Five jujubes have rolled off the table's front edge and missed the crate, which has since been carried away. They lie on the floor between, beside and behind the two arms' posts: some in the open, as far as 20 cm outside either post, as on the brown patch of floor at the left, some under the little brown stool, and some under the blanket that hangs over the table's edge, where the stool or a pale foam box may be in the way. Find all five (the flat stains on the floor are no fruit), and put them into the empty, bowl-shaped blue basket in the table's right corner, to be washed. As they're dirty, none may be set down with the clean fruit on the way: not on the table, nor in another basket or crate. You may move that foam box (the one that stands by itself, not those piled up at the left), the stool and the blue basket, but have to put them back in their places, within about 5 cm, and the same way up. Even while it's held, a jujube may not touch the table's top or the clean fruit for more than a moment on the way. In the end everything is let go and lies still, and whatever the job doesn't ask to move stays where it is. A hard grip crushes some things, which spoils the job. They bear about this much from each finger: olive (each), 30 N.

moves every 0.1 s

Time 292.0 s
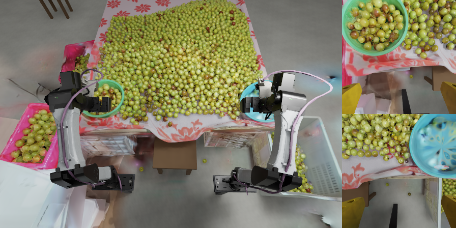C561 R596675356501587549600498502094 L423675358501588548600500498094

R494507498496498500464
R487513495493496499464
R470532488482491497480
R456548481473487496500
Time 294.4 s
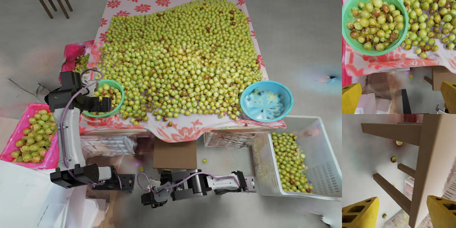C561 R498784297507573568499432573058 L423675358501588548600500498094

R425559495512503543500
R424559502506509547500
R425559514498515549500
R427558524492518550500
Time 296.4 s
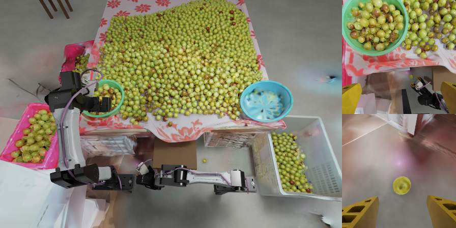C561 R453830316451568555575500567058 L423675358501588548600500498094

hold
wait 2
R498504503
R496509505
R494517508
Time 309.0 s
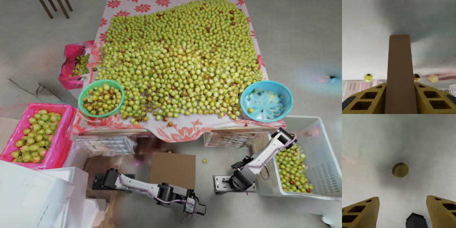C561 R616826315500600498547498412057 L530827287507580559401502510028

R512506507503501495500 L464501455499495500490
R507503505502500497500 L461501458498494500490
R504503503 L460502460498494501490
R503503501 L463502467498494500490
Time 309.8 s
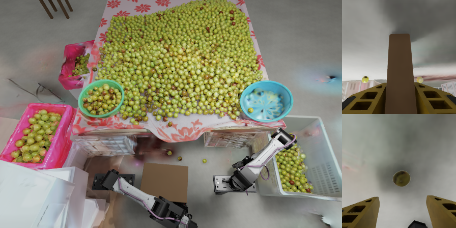C561 R618827316503600500546499411057 L518827272508579561401501510028

L484502490497495500490
L485502490497495500490
L486502491497495500490
L486502491497495500490
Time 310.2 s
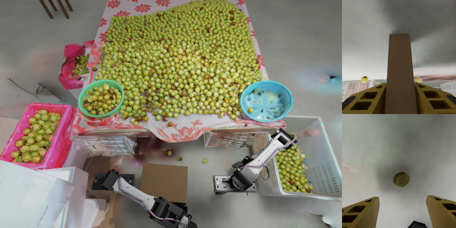C561 R619827316503600500546499411057 L517827272507579561401501510028

L487502492496495500490
L488502492497495500490
L492502493497496500490
L494502494496496500490
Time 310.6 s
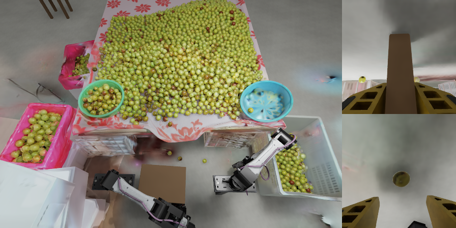C561 R619827316503600500546499411057 L515827271506579561400501509028

L495502495496497500490
L497502496497497500490
L498502496497497500490
L499501496497498500490
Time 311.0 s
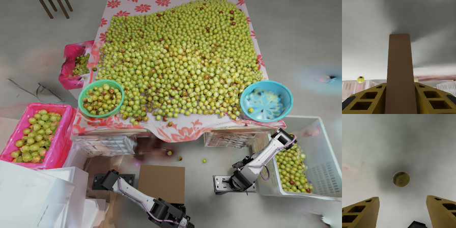C561 R619827316503600500546499411057 L514827271506579561400501507028

L500501496497498500490
L500501496497499500490
L501501496497499500490
L501501496497499500490
L501501496497499500490
L501501496497499500490
L501501496
L501501497
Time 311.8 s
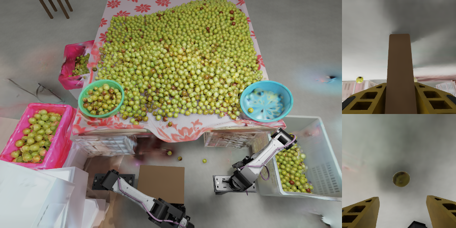C561 R619827316503600500546499411057 L514828271505579561400501507028

L501501497
L502501497
L502501497
L502501497
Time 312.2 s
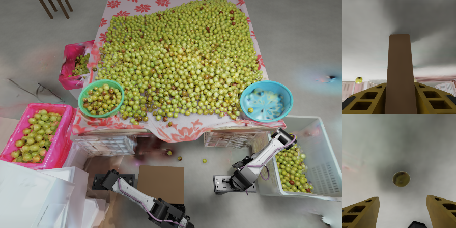C561 R619827316503600500546499411057 L514828270505579561400501506028

L502501497
L502501497
L502501498
R500507499 L502501498
R499514499 L501501498
R498526498 L501501498
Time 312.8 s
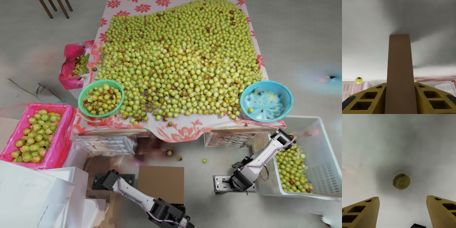C561 R618830316503600500546498411057 L514828270505580560400501506028

R498534498 L501501498
R499532499 L501501498
R501527500 L501501498
R503516502
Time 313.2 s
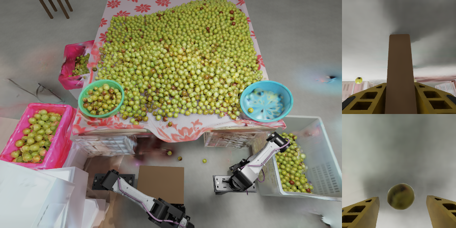C561 R617841315502600499546498411057 L514828270505580560400501506028

R504511503
R503505502501500499495
R502502501500500499495
R500500500500500499494
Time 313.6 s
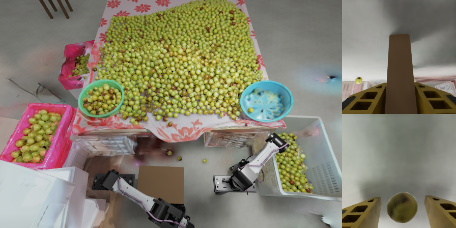C561 R618843315503600500546498411052 L514828270505580560400501506028

R501500500500500499494
R501500500500500499494
R500500499500500500494
R500500500500500500494
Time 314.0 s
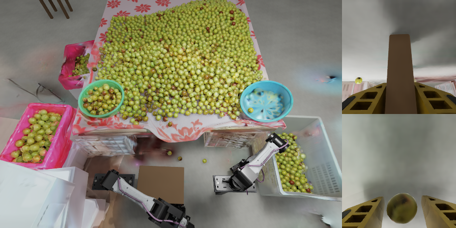C561 R618843315503600500546498411044 L514828270505580560400501506028

R500500499500500500494
R499500500500500500494
R499500500500500500494
R499500500500500500494
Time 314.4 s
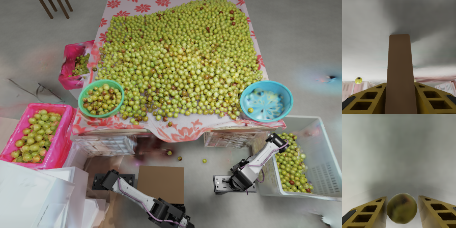C561 R618843315503600500546498411035 L514828270505580560400501506028

R500500499500500500494
R500500499500500500494
R499500499500500500494
R499500500500500500494
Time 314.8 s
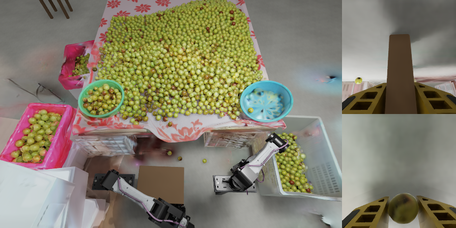C561 R618843315504600500546498411031 L514828270504580560400501506028

R499500500500500500495
R499500499500500500495
R500500499500500500507
hold
hold
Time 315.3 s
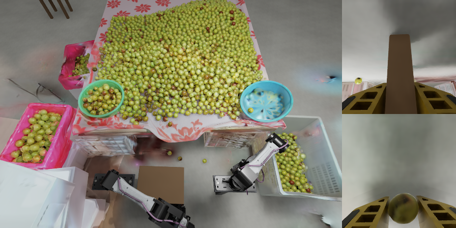C561 R618843315504600500546498411031 L514828270504580560400501505028

hold
R499491500
R499483500
R496459501498497501500
R499438507497494501500
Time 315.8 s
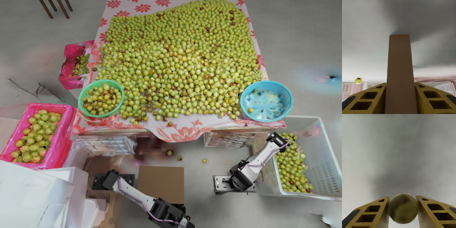C561 R614839312501600497547497412031 L514828270504580560400501505028

R501421515497491501500
R498416517497489503500
R492417512497492506500
R484419504497495510500
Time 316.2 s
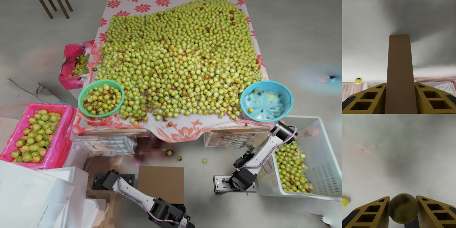C561 R615810318501600496556496417031 L514828270504580560400501505028

R484422503498501512500
R484423505500504514500
R487421508500510514500
R488418508499514514500
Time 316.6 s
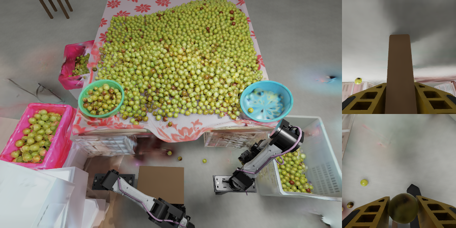C561 R615785322497600500554502416031 L514828270504580560400501505028

R491415508496520513500
R497412510494525511500
R502411511492527508500
R503411511490529506500
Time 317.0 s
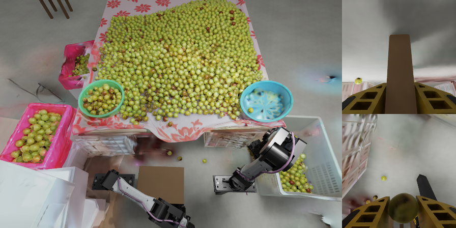C561 R621759331495600502535504406031 L514828270504580560400501505028

R503413514490527503500
R504414518490525500500
R506417526491521496500
R508420533492518493500
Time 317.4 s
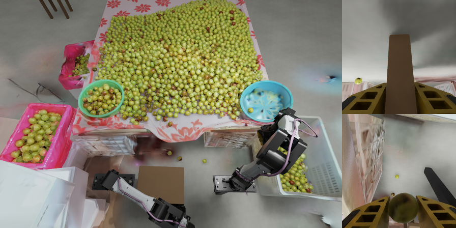C561 R626733344499600500515500401031 L514828270504580560400501505028

R507433543492513491500
R506446549492510491500
R507461554493508490500
R509468558495507489500
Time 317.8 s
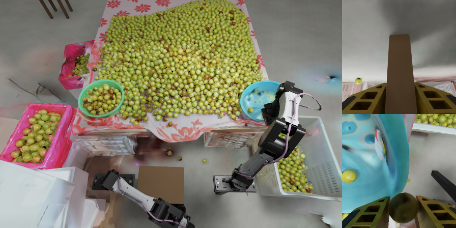C561 R630718366509600498509497400031 L514828270504580560400501505028

R512481563498507487500
R513492567500507486500
R512509562502508486500
R511520556503508486500
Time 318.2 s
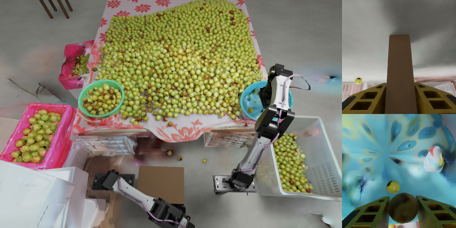C561 R633720390521598498506497400031 L514828270504580560400501505028

R509533540503507489500
R510539534504506490500
R510533524505505492500
R509529517504504494500
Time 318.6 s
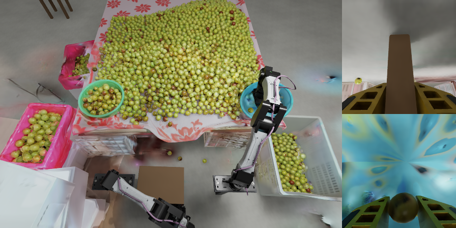C561 R634735399527596497502496400031 L514828270504580560400501505028

R506519511504503495500
R505510509504502496500
R504502507503501496520
R503497506503501497520
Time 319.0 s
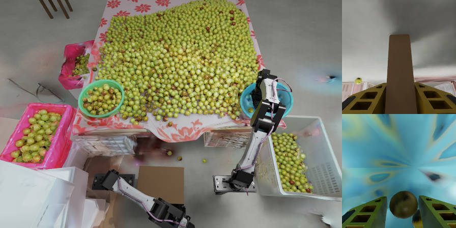C561 R634740400528596498500498400044 L514828270504580560400501505028

R502496504502501497512
R502496503
R501496502
R501496501
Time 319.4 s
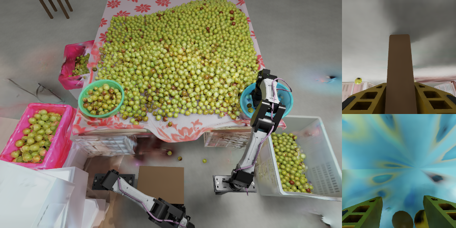C561 R635740401529596499500499400050 L514828270504580560400501505028

R501496501
R501496501
R501496501
R501497501
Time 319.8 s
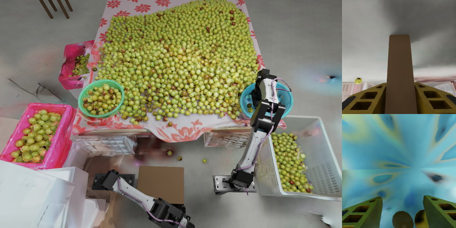C561 R635740401530595499500499400050 L514828270504580560400501505028

R501497501
R500497501
R500497501
R500497501
R500497501
R500497501
R500497501
R500497501
R500498500
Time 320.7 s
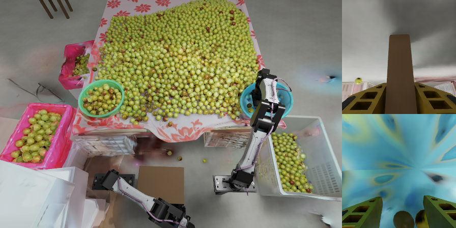C561 R635739401530595499499499400050 L514828270504580560400501505028

hold
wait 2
R499491499500500500508
R499482498500500500508
R494464490498500498505
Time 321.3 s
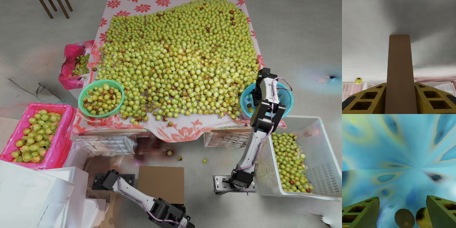C561 R635738401531595500499500400057 L514828270504580560400501505028

R488450480495500497500
R473447459489500494500
R462445443486500490500
R453456427483498487500
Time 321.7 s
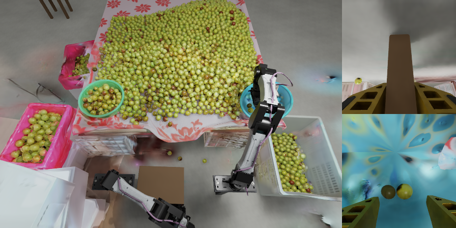C561 R626724392536593493502492400058 L514828270504580560400501505028

R449469419481497486500
R451486417481494484500
R454494420483492482500
R456502421487487482500
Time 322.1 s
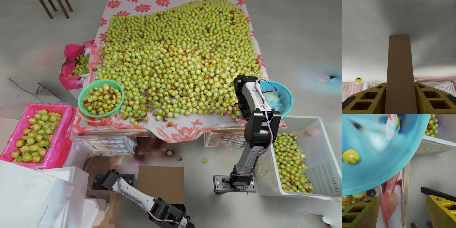C561 R607720367551584481510472405058 L514828270504580560400501505028

R458505424490483482500
R461517429494477485500
R462527437496474487500
R465545448498472491500
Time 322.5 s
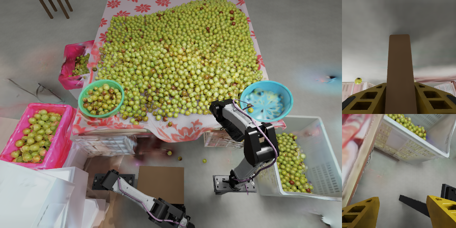C561 R593725344565575487529460413058 L514828270504580560400501505028

R465556458500471494500
R466568471504472499500
R465575480506474504500
R463581489506476509500
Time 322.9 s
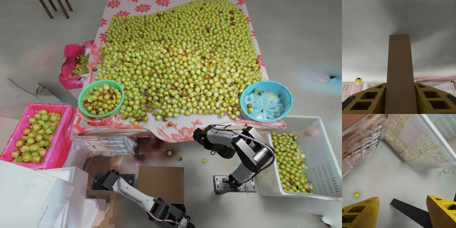C561 R580747329569571512558455432058 L514828270504580560400501505028

R461587494504476512500
R458588498501476516500
R455587501498475519500
R451585505495474522500
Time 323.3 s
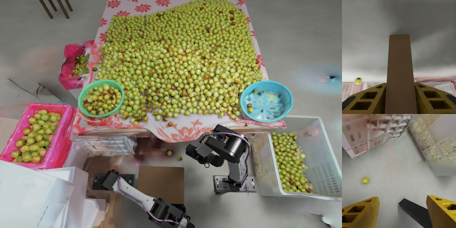C561 R571770326559576527576460448058 L514828270504580560400501505028

R449583508494471523500
R445581512493468524500
R443579514492464524500
R436575520494460525500
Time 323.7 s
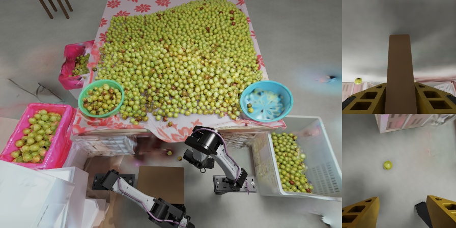C561 R557798327533588534594473480058 L514828270504580560400501505028

R429571525496457527500
R423565529501453526500
R422559529505450524500
R428546523509452519500
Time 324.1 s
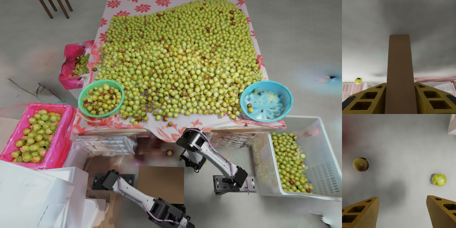C561 R537821334498592538597493521058 L514828270504580560400501505028

R437534517512456515500
R455518510511467510500
R471511503509476507500
R485504497505484504500
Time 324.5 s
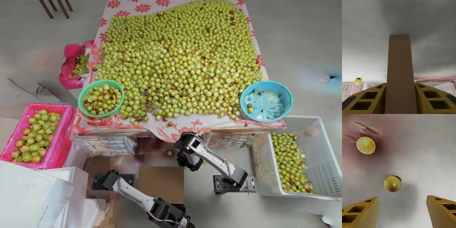C561 R525828339478587544588499547058 L514828270504580560400501505028

R493502495502490503500
R499502494500494502500
R501502493500495501500
R502503493499496501500
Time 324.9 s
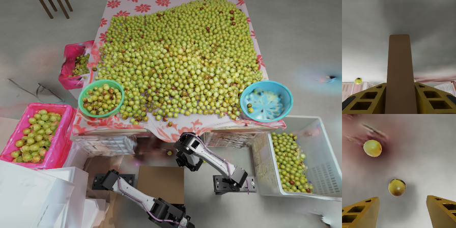C561 R522828340474585545585498552058 L514828270504580560400501505028

R503503492499497501500
R503503493498498501500
R503502494
R502501496
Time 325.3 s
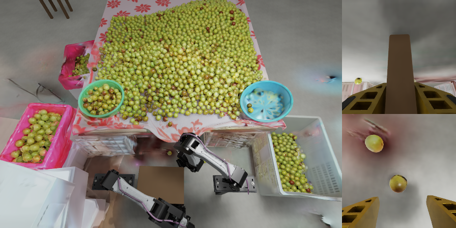C561 R523829338472586544584500554058 L514828270504580560400501505028

hold
hold
hold
hold
R499507501
